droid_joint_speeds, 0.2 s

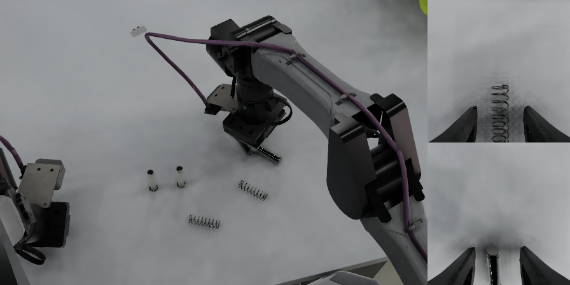R joints 17 157 143 -81 2 -22, 474 -88 17, -7 -6 -100, 63 -77 0, 36. L joints 12 113 62 -18 12 28, 406 280 17, 38 -14 -91, -32 -95 1, 37. Camera 10 106 815, 51 -13 -85, -24 -97 0

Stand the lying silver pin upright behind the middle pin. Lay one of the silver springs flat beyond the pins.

[-0.01, -0.02, -0.04, 0.03, -0.02, -0.02, 0.60, 0.00, 0.00, 0.00, 0.00, 0.00, 0.00, 0.59]
